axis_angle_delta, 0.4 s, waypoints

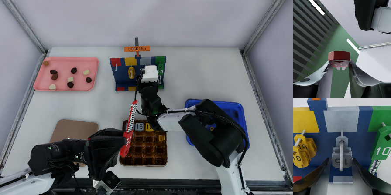R 483 -17 127, 100 7 0, 7 -100 -1, 31. L 131 26 356, -15 -92 35, 62 -37 -69, 26. Camera 27 -23 737, 49 1 -87, 1 -100 0

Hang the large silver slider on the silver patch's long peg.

right position: 1.2 0.1 -0.3; rotation: -0.56 0.34 -0.75 0.9; gripper: 2.0
left position: -0.1 0.0 0.0; rotation: 0.18 -0.69 0.70 0.4; gripper: 0.0
